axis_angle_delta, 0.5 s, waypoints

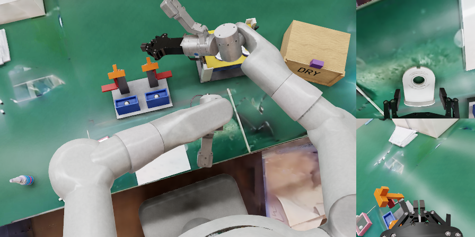R 603 -11 181, 46 78 -43, 72 -61 -34, 3. L 378 -122 27, 18 -7 -98, 34 94 0, 70. Camera 173 37 1036, 22 -8 -97, -33 -94 0

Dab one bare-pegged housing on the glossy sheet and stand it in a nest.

right position: 0.0 0.0 0.0; rotation: 0.26 0.52 0.81 0.1; gripper: 0.2
left position: 0.1 -0.1 -1.2; rotation: 0.40 0.04 -0.92 0.2; gripper: 7.1
